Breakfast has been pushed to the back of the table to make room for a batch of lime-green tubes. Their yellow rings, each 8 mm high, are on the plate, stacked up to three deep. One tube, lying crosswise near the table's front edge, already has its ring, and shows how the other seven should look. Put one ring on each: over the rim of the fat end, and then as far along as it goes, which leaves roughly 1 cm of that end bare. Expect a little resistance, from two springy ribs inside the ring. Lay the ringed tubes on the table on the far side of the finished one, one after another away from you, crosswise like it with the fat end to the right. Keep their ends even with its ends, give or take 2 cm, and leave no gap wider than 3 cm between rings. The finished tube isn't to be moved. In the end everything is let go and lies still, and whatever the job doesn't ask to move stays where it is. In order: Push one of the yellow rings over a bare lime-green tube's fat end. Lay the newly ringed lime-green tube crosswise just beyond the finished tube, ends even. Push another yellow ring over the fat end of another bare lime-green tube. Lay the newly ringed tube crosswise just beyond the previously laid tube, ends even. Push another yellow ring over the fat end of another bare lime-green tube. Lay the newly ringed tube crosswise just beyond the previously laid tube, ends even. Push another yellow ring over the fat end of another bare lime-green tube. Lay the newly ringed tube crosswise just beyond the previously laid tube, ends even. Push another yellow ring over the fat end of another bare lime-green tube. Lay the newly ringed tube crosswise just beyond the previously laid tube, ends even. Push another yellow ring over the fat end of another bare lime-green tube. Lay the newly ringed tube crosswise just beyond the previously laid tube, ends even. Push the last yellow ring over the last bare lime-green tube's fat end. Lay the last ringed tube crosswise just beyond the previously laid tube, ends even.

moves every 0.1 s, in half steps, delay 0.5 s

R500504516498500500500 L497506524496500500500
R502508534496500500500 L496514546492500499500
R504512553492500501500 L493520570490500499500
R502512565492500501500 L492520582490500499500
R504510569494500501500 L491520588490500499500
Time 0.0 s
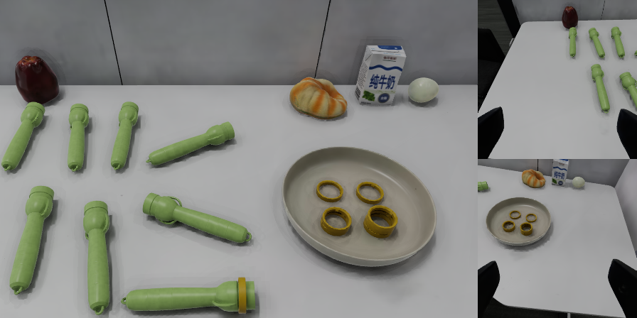C543 R578543278498553585599488510100 L417546279486557581599508512100

R502506549 L494512562
R502508551496500500500 L494514562494500499500
R503512559494500499500 L493518570492498499500
R504514569492500499500 L494522584490498499500
R504508553 L494510564
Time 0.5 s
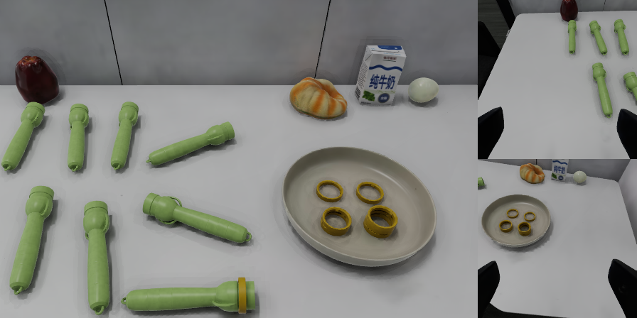C543 R578546286497558581599490511100 L417551291486564576599508511100

R503510559494500499500 L512506552495494495494
R501506542 L519500539497492496494
R499508556496500501500 L533508546493484491500
R501502557498500500500 L529512542491482493500
R490508567492496499495 L544516536487474488494
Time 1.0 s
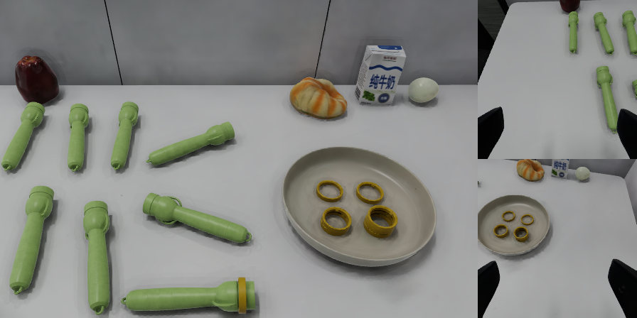C543 R579548297497562578599490511100 L415556304486570570599508511100

R479516574484494498495 L557518529486470486494
R478514564486494496500 L548514522489472489500
R471518557485492494494 L552514521487468488493
R461524554481490494494 L562518524485468488493
R467520542483492494500 L552512521489474489500
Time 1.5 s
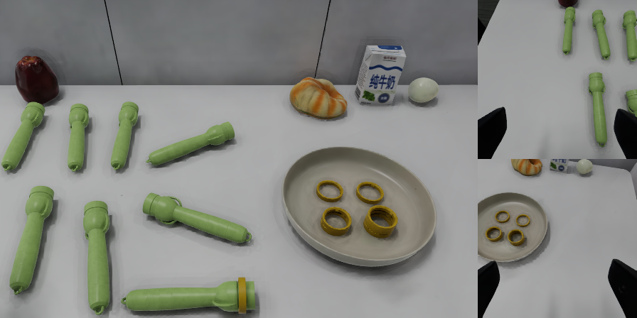C543 R578552308496569572599491513097 L424559313485577562598502520090

R465522542481490494493 L554518519487472488494
R458530543477488493494 L562522520484468486494
R466524534481490494500 L553518515485472488500
R464528534479490493493 L557520515486470486493
R459532539475490493493 L565522516484468486493
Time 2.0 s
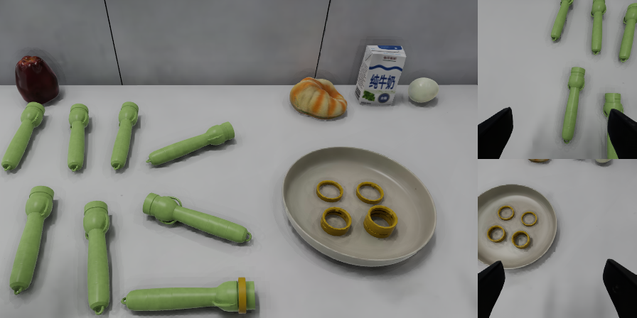C543 R572558318495579561597491520090 L435563317482584552593497537083

R466526532479492493500 L555518513485474488500
R464530534477490493494 L559520513484472486493
R459534537473488493494 L565524514482470486494
R464528532479490493500 L555520511485474488500
R460530529477488493493 L559522511483472488493
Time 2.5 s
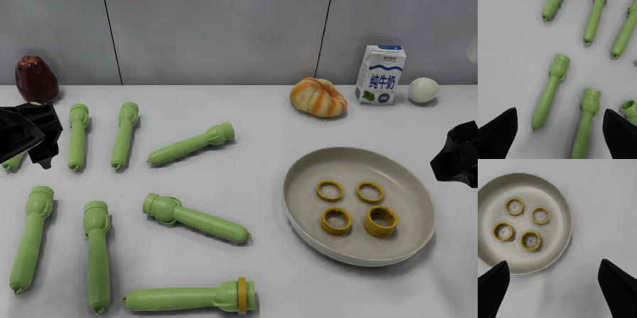C543 R564564327494589546595490530078 L448568321481590539583493555071

R455532535473488493493 L565524514482470486493
R462526528476490495500 L555520511485474488500
R460530527474488495494 L559520509483474488493
R456534533472486495494 L567522514482470486494
R460528527478488495500 L555518511483474488500
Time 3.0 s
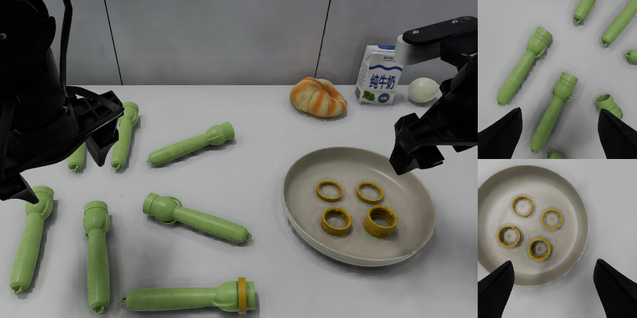C543 R557571335497595531592491537068 L460572325484595526571493570061

R459530525476488495493 L559522509483472488493
R454532531472488495494 L567524512482470486493
R461526525476490495500 L555520509483476488500
R470534514478490495495 L552524506483478490494
R474538511482492496495 L546528506485478492494
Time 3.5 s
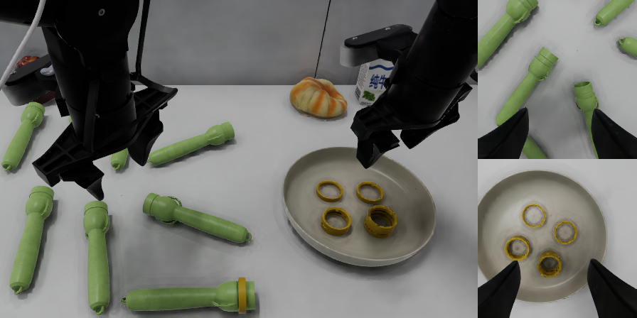C543 R549577342499599517589494545061 L472577329490598515557494582054

R476538511484492496500 L543530507487478492500
R479534507486494498500 L538526503487482492500
R486520502490496499500 L524516499491488495500
R490516499494496499500 L512516498494494497500
R493514495 L504518497
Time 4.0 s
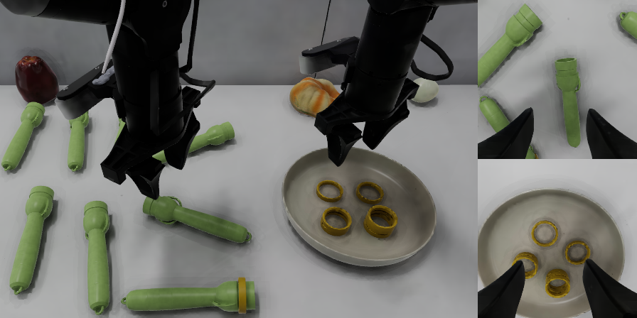C543 R543584349501600503586497550050 L483581332497600504543498590042

R493514495 L502522496
R495514495 L502524498
R495516495 L502524498
R497518496 L500524496
R494518497 L500524496
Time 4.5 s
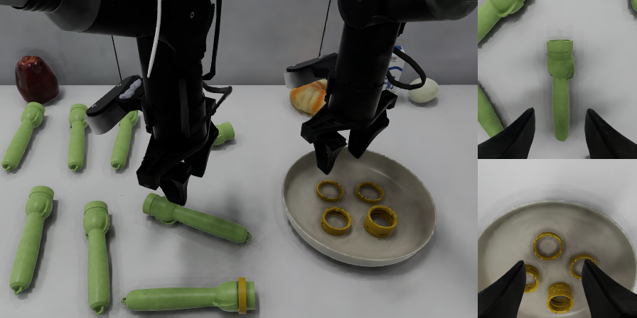C543 R541589350503600498585499552050 L488586333500600499537501593042

R494516497 L500520496
R497512496 L500514496
R497508496 L500510496
R497506496 L500508496
R494504497 L500508496
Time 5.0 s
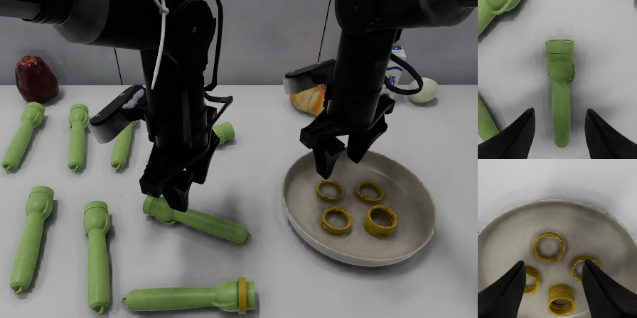C543 R541591350503600497585499552050 L488589333500600499537501593042

R496504498 L500508496
R496504498 L500506496
R496504498 L500504498
R496502498
hold
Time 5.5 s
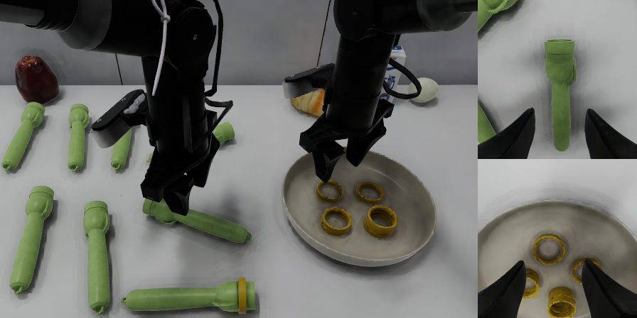C543 R541592349503600496585499552050 L488590333500600499536501593042

hold
hold
hold
R500504500
R500508500
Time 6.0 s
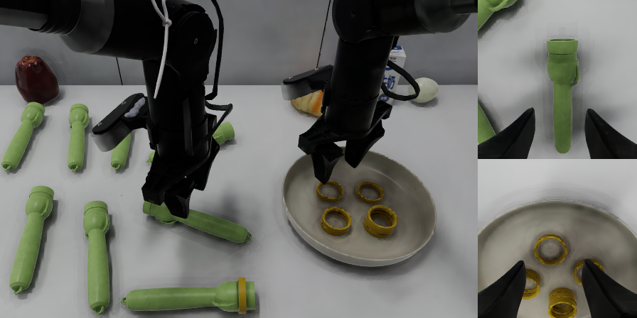C543 R540592349503600496585499553050 L488591332500600498536502593042

R498512498
R498516498
R498512498
R498512498
R498514498
R498516500
R498518500
R498518500
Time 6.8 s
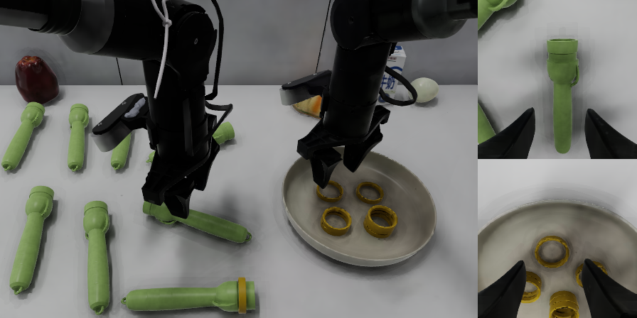C543 R540595349503600496585499553050 L488591332500600498536502593042

R498518500
R500510500
R500510500
R500512500
R500512502
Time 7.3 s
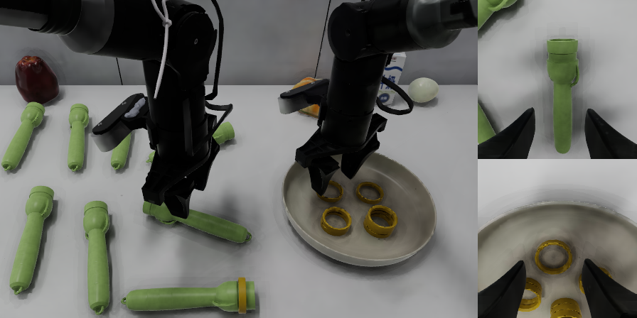C543 R540598348503600496584500554050 L488591332500600498536502593042

R500512500
R500510500
R500510500
R500512502
R500512502
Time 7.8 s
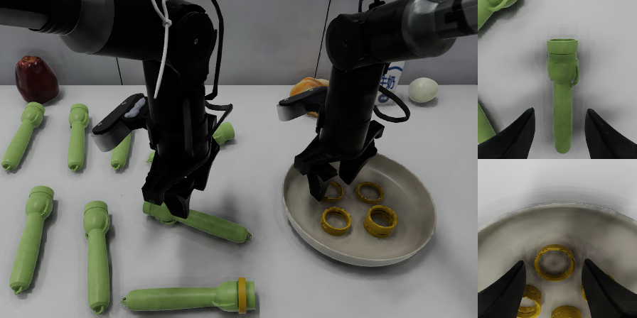C543 R540601348503600496584500554050 L488591332500600498536502593042

R502512500
R500516500
R500500500
hold
hold
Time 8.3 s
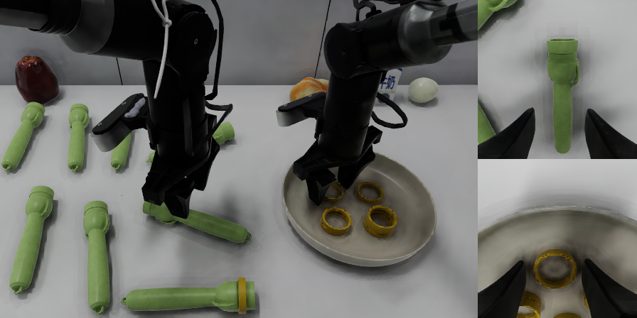C543 R540602348503600496584500554050 L488591332500600498536502593042

hold
R500498500
R500494500
R500494500
R500494500
R500494500
R500494500
R500494500
R500494500
R500496502
R500496502
R500496502
R500496502
R500496502
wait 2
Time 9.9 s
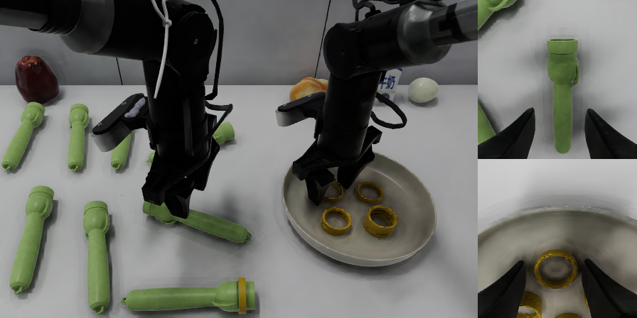C543 R539602348503600496585500553050 L488591332500600498536502593042

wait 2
R500500500500498500474 L500524504500498500500
R500500500500498500474 L499546506
R500500500500498500487 L499558506
R500500500500498500487 L498558502
R500500500500500500487 L498544502
L498532502
L498518502
L498510502
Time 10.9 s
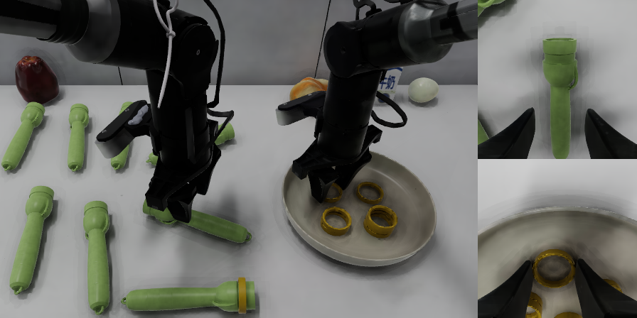C543 R539602348503600496585499553038 L488597333500600498536502593042

L496506501500496500465
L496504500500496500465
L496504500500498502480
L496502500500498502487
L496502500500498502487
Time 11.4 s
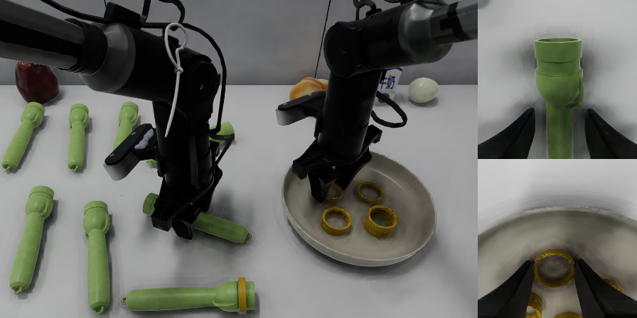C543 R539602348503600496585499553038 L489603333500600499536501593035

L496502500500500502487
R500492500 L498476500
R500484500 L498452500
R500472500 L498424502502508500490
R500466500 L501402506506514497490
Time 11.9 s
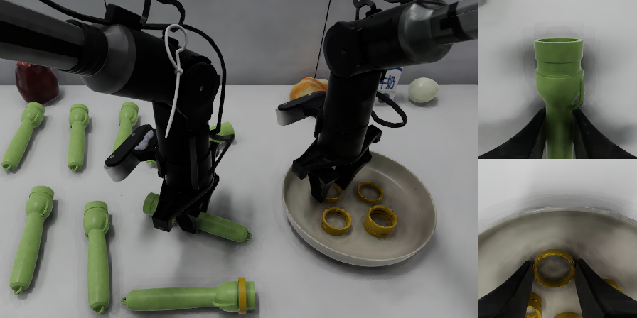C543 R539602348503600496585499553038 L489603333500600499534501594020

R502470498 L503410508508516497490
R502462498 L503436510512528498490
R500450498 L501460512516538498490
R496440498498502504490 L500472514521548497490
R492436497495504507490 L502478516523550495490
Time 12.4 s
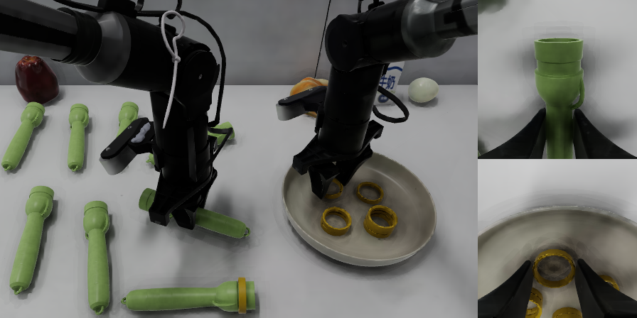C543 R539599348503600497585499553038 L488596333500600498535502594020

R486448496494506513490 L506478517525552495490
R482462496492508517490 L506476519525552495490
R480474496491508521490 L506476519525552495490
R484480498491510521490 L506476519525552495490
R484482500491510521490 L504476519525552495490
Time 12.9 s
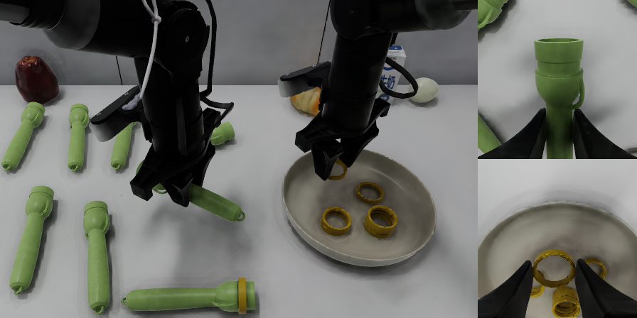C543 R539588349501600497585500552038 L487589334503600506555494584020

R482482500493510521490 L503476521527552495490
R482482500493510521490 L503474521527552495490
R482482500493510521490 L505474521525550493490
R482480502493510521490 L508474519525550493490
R480480502493510521490 L510474517525550493490
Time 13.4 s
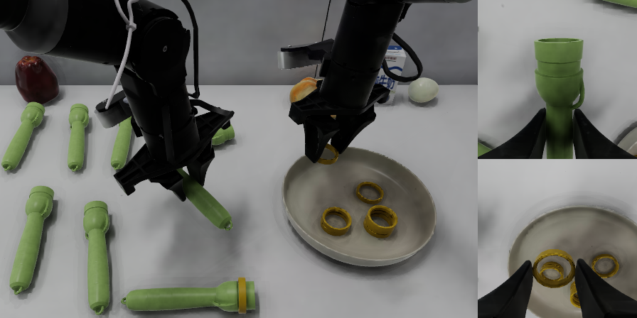C543 R534583349488599493587514547038 L488588336510598516579482559020

R480478502493510521490 L510474517525550493490
R480480500493510521490 L510472519525550493490
R482480500493510521490 L508472519525548493490
R482480502493510521490 L508472517525548493490
R482480502493510521490 L508472517525548493490
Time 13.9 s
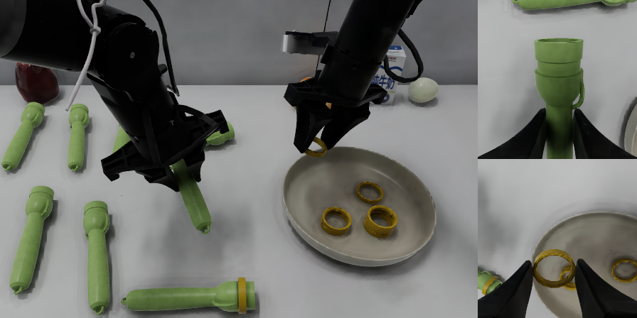C543 R529580349474596491588528539038 L487587339520595524593473526020

R482480500493510521490 L508472517527550491490
R482480500493510521490 L508470519527550491490
R482482500493510523490 L508470519527550493490
R482484500491510523490 L510470519527548493490
R482486502493510521490 L508472515527548493490
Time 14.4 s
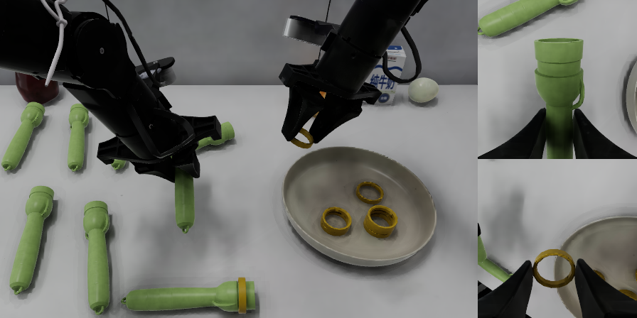C543 R525576349460591490586541531038 L488585341533591527594468492020

R482486502493510521490 L508474513525548493490
R480486502493510521490 L507478509523550495490
R481484504493512521490 L507480507521550495490
R481484506495512522490 L509480509521552495490
R481484506495512522490 L511478511523552493490
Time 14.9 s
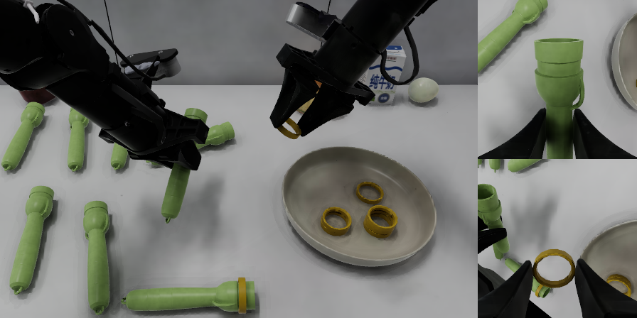C543 R520572349446584489580555523038 L488583344546584527584468457020

R481484506495512522490 L511476511523550493490
R483482506495512524490 L511476511523550493490
R483482508495512524490 L511476511523550493490
R483482508495512522490 L511476509523552493490
R483482508495514522490 L511476509523552491490
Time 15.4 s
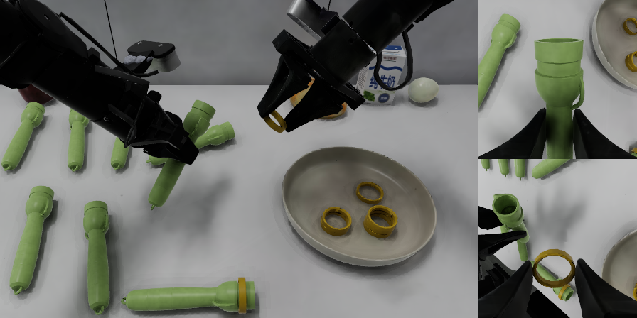C543 R515569348435575489573566515038 L488581346556580521565473429020

R483484506495514522490 L509476509521552491490
R483484508495512522490 L509476507521550493490
R491488509498510516490 L509478505515534494490
R491488507496508514490 L508480503515532494490
R493490507496508514490 L506482503515534496490
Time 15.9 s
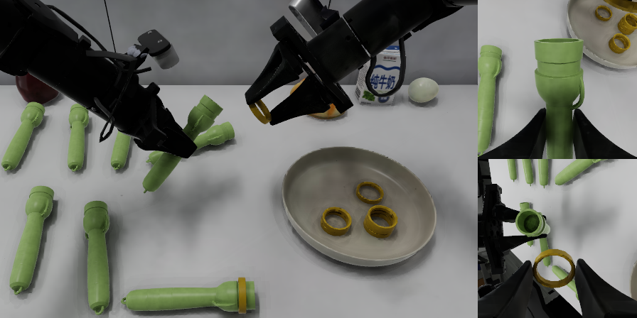C543 R510565348423563492563578506038 L488580348565575510533483407020

R493492507497508512490 L504482502517534496490
R493492505499508512490 L502484502515532496490
R493492505498510514490 L502484502515532496490
R493492505499508512490 L502486500510524497490
R493492507499508512490 L502486498508516499490
